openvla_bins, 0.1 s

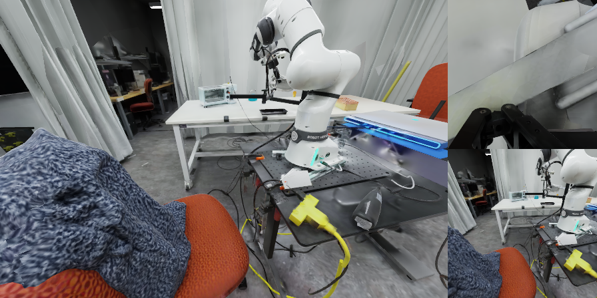R 439 -533 1172, 53 75 40, -26 59 -76, 72. Camera 390, -5 -88 -48

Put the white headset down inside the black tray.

121 129 132 125 122 123 92
